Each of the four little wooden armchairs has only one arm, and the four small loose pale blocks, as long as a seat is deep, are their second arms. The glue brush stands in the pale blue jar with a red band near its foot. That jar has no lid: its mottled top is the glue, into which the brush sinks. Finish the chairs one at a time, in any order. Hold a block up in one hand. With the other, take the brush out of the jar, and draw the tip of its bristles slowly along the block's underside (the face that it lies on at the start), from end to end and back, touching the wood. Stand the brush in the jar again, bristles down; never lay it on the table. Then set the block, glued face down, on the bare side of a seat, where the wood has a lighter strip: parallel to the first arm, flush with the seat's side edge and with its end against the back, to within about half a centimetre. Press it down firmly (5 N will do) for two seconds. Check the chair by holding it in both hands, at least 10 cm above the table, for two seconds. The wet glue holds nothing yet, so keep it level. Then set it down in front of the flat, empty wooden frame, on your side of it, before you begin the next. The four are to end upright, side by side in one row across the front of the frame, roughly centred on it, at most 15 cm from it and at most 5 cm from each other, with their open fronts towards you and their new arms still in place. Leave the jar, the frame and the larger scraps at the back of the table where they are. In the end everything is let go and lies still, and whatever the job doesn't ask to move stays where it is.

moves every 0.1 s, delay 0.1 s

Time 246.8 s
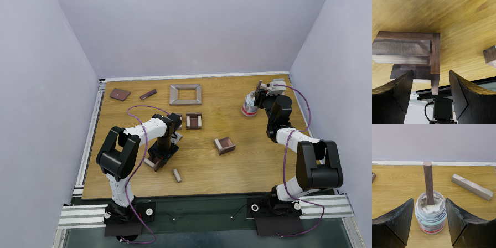C558 R580692412491506599600501509046 L463737342488599491582504442051

L509499502500499494500
L509499502500499494500
L510499502500500494500
L510499502500500494500
L510499502500500494500
L509499502500499494500
L509499502500499494500
L508499502500500495500
L508499502500500496500
L507499502500500496500
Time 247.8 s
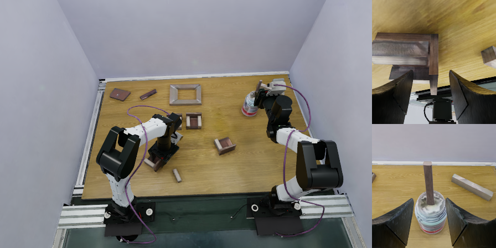C558 R580692412491506599600501509046 L464737342490599491582503443051

L507499502500500496500
L506500501500499496500
L506500501500500496500
L506500501500500496500
L506500500499500496500
L506500500499500496500
L506499500499499496500
L506500500500500496500
L506500500500500496500
L506500501500500496500
L505500500499499497500
L505499500499499497495
L506499500499500497495
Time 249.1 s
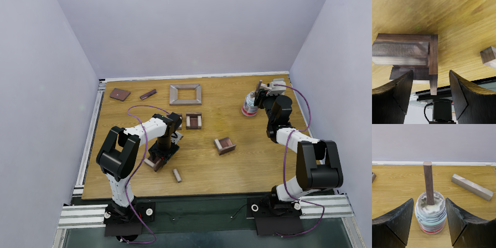C558 R580692412491506599600501509046 L464737343490599491582503442051

L506500500500499496491
L506500500500499497491
L505500500499499497491
L505500499499499497491
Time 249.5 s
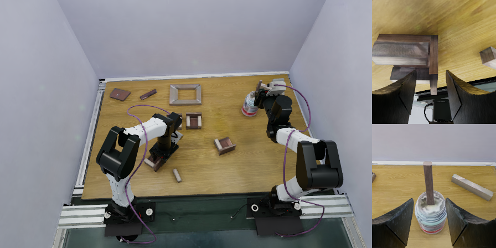C558 R580692412491506599600501509046 L464736343490599491582503442040

L505500500499499497491
L505500500499499497491
L505500500499499497491
L505500500499499497491
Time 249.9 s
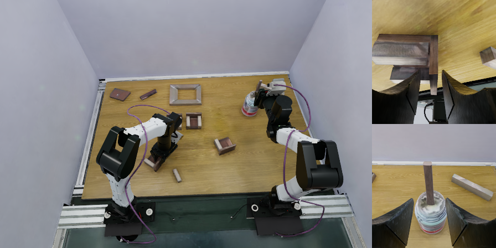C558 R580692412491506599600501509046 L464736343490599492582503442028

L505500500499500497491
L505500500499499497491
L505500499500500497491
L504500499500500497492
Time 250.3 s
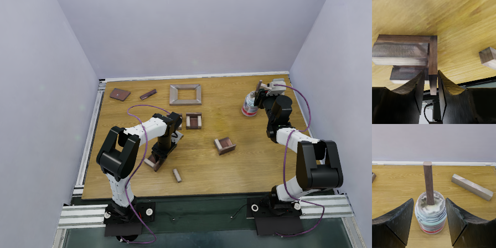C558 R580692412491506599600501509046 L465736343491599491582503443016

L503500500500500498493
L502500500500499498495
L502500500500500498495
L502500500500500498495
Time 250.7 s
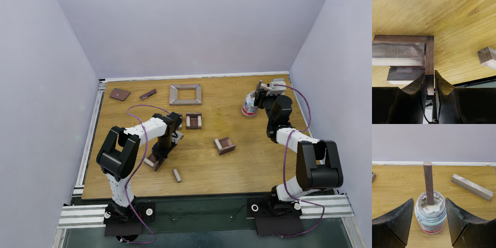C558 R580692412491506599600501509046 L465736343491599491582502443009

L503500499500500498495
L503500499500500498506
L502500499
L502496500
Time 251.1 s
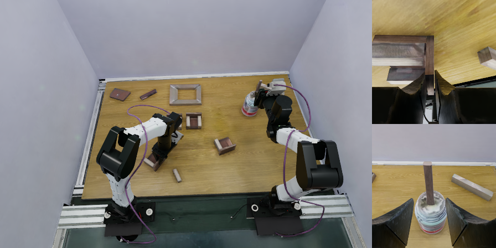C558 R580692412491506599600501509046 L465736343491599491582502443009

L502491499
L502481501500495498500
L501470503500490498500
L499458505500482498500
L496450505499475499500
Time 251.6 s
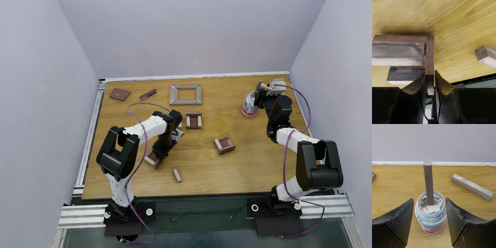C558 R580692412491506599600501509046 L466733345492599492583502445009

L493448503499470499500
L493448501498468499500
L494454498497468499500
L496459497497468499500
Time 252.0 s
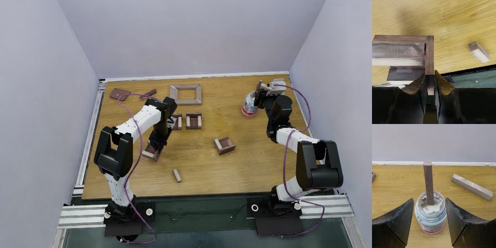C558 R580692412491506599600501509046 L465721350495600492594502467009

L498470498497468499500
L499479498497467499500
R489500493499500500495 L500485500496467499500
R478501485498500500495 L501489503497466499500
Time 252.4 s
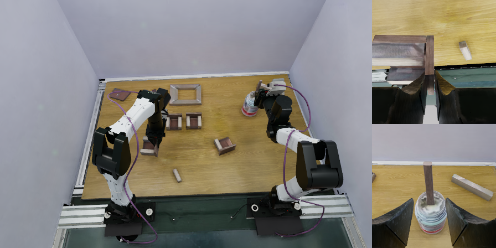C558 R580692412491506599600501509046 L464713353498600492600502495009

R466502477497500500495 L503491505497470499500
R459506471495501500500 L504493504497473499500
R462514468492503500500 L504494503497476499500
R476520475491505499500 L503495501497481499500
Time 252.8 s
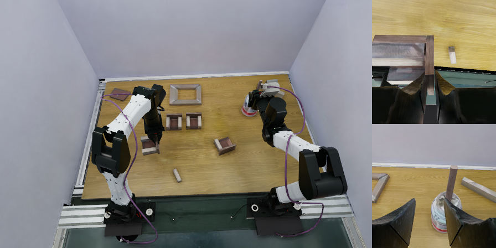C558 R569687406487503599599500513041 L464711356500600492598501521009

R479523475490506499500 L503495501497481499500
R478524474490506499500 L503494502497481499500
R472524469490506499500 L503494504497480498500
R477521473491504499500 L502494503498483498500
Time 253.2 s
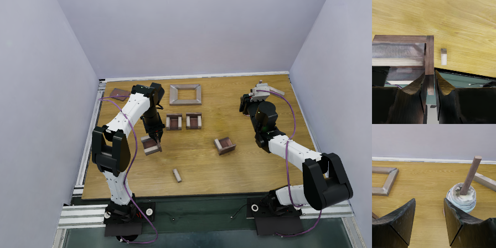C558 R559687400488507599599500512041 L464710358502600492593502536009

R480520473491506499500 L502495503498482498500
R480521474491506499500 L503495503498481499500
R474521470491506499500 L504494505498480499500
R477518474492505499500 L503494504498482499500
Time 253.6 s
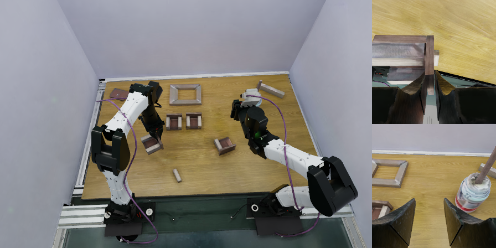C558 R548688392487511599599501513041 L465709360503600492587501549009

R480515475493506498500 L502494504497482498500
R480512476493507498500 L502495503497481498500
R474508474494507499500 L503494505497480498500
R477506478495506499500 L503495503498483499500
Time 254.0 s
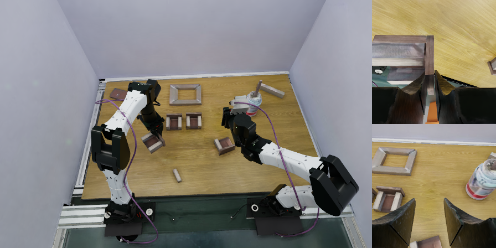C558 R541691385488516598599500512041 L465709362504600493580501559009

R479509479494507499500 L503495504498482499500
R478515479493507497500 L503495504498481499500
R472517476492506496500 L503494506498479498500
R476516478493505496500 L502494505498482498500
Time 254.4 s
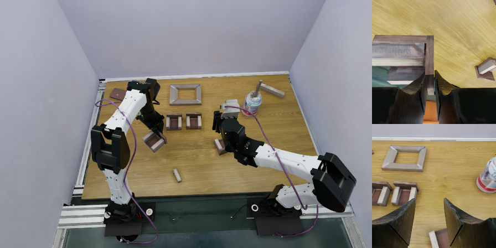C558 R531689378488517598599503512041 L466708364505600494571501570009

R479515478493506496500 L502494505498482498500
R479515477494507496500 L502495505498482498500
R473515474494507495500 L503494506498480498500
R478516477494505495500 L502495505497483498500
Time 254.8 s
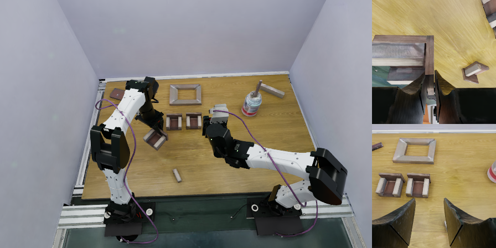C558 R518689370488522597599504512041 L466707367506600495558500581009

R480517477494506494500 L502495506498482498500
R482516477495507494500 L502495506498481498500
R475514474495506494500 L502495506498479498500
R481515477496505493500 L502494505498482498500
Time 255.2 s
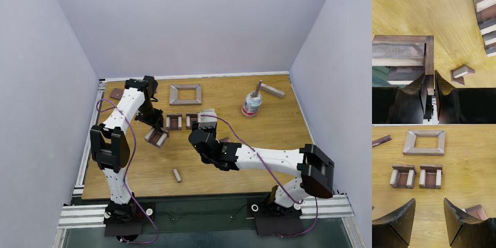C558 R508690364488526596599505511041 L466707369507600496546500589009

R482517480496505493500 L502494506498482498500
R482517483497506492500 L502494507498481498500
R474516481497506492500 L501495507498479498500
R480516482498505492500 L501496504498482498500
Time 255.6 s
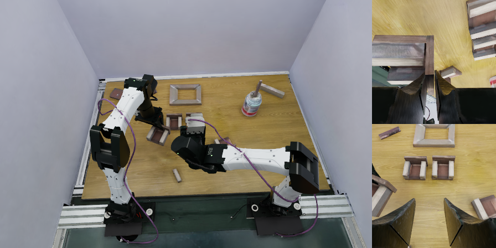C558 R497691358489531595599506510041 L467706371508600497533500595009

R482517486499504492500 L500496504498482498500
R486516493501505491500 L501497505498483498500
R482514496502505492500 L501497505499483498500
R483514497502504492500 L501497505499485498500
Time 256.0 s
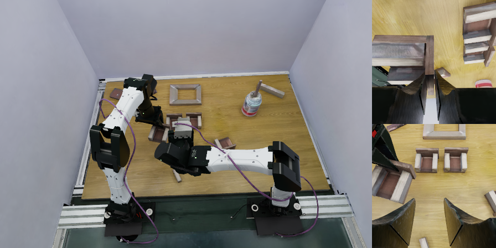C558 R487693354489533594599506509041 L467706373508600497519501598009

R488514495502503492500 L500496505500486498500
R496511495502503492500 L500497504500489498500
R498509497503503492500 L500497504500490498500
R499509497503503492500 L500497504500490498500
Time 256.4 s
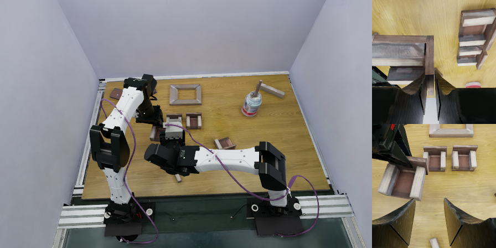C558 R480694354490534593599506509041 L467706374508600497509502600009

R498510497503503492500 L500496504500490498500
R498511496503503492500 L500497504500490498500
R498512496503503492500 L500497504500491498500
R499511496503503492500 L500497505501491498500
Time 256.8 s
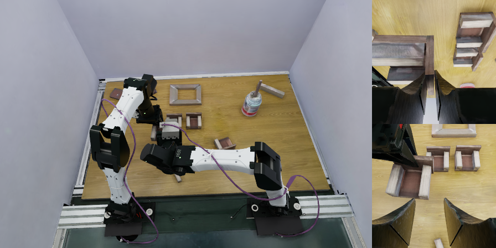C558 R477694354490534593599506508041 L467706374508600497503502600009

R499511497503503492500 L500496505501492498500
R503510497503503492500 L499496504501493498500
R505509496503503492500 L499497503501495498500
R508509496503502492500 L499497502501496498500
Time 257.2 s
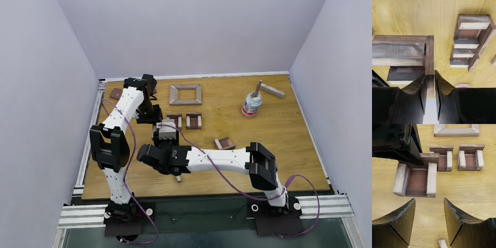C558 R475695354490534593599506508041 L467706375508600498499502600009

R507508496503502492500 L499497502501496498500
R507509496503502492500 L499497502500496498500
R507509496503502492500 L499497501500497498500
R507509496503502492500 L499497501500497498500
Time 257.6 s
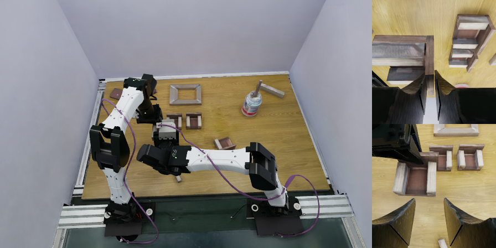C558 R475695354491535593600506508041 L467706375508600498498502600009

R507509496503502492500 L500497501500497498500
R507509496503502492500 L500497501500497498500
R507509496503502492500 L500497501500497498500
R507508497503502493500 L500497501501497498500
R506507498502502494500 L500496501501497498500
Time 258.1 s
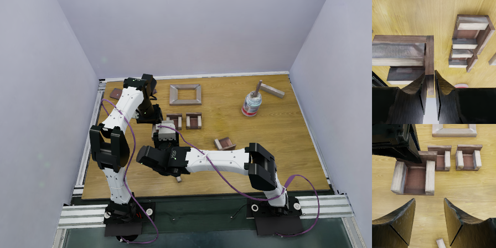C558 R475695353492534594600504508041 L467706375508600498498502600009

R505504500501502497500 L500497501500497498500
R504502501 L500497500
R502501501 L500497500
L500497501
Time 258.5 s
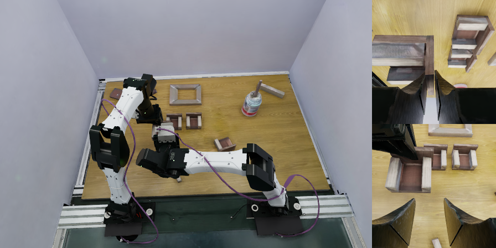C558 R477697353494533594600499507041 L467706375508600498497502600009

L500497501
L501497501
L501497501
L501497501
L501497501
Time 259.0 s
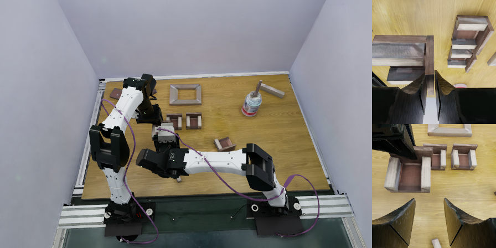C558 R477697353494533594600499506041 L466706375508600498496502600009

L501497501
L501497501
L500497501
L500497500
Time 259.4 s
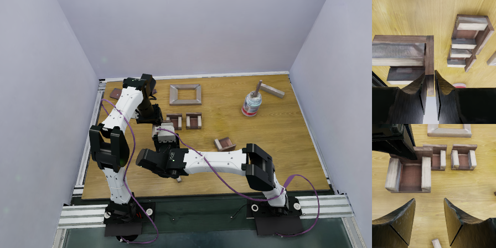C558 R477697353495532594600499506041 L467705375509600498495502600009

L500498500
L500498500
L500498500
R499502504 L500498500
R498504507 L500498500
R496508513500499501500 L500498500
R494512517 L500498500
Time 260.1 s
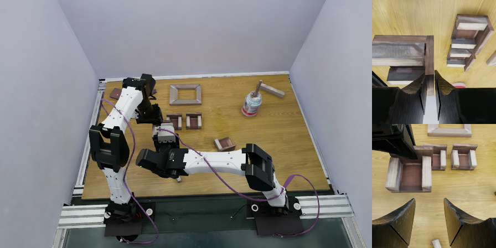C558 R476698353495532594600499506040 L467705376510599498495503600009

R495514523 L500498500
R497518523 L500498500
R497518517498497499500 L500498500
R496517513497496499500 L500498500
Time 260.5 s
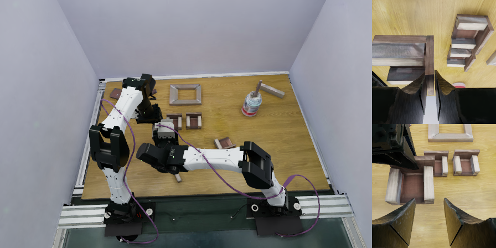C558 R476699359496530595600501504040 L467705376510599498495503600009

R495515510497496499500 L500498500
R495514510497496499500 L500498500
R497515511497496499500
R497514509497496499500
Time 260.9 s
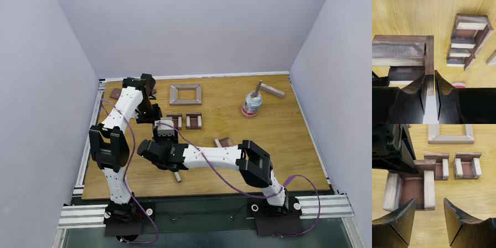C558 R475700362496529595600501504040 L467705376510599498495502600009

R497514508497496500500
R497514508497496500500
R497516507496496499500
R498516506496496499500
